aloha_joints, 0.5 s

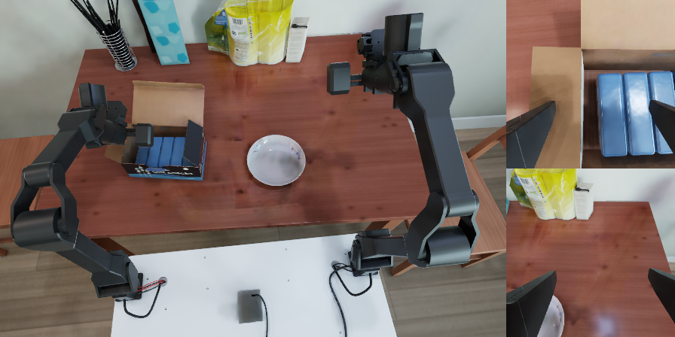R joints 0 75 90 -55 -1 0, 353 -298 333, 76 2 -65, 2 -100 -1, 86. L joints 2 95 69 -37 6 9, 398 304 110, 46 -8 -88, -15 -99 1, 86. Camera -146 -22 845, 48 -2 -88, -9 -100 -2
[0.039, 1.657, 1.204, -0.642, 0.097, 0.164, 1.00, 0.005, 1.307, 1.568, -0.968, -0.017, 0.004, 1.00]

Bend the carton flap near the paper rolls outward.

[-0.051, 1.636, 1.195, -0.645, 0.046, 0.085, 1.00, 0.005, 1.307, 1.568, -0.968, -0.017, 0.004, 1.00]
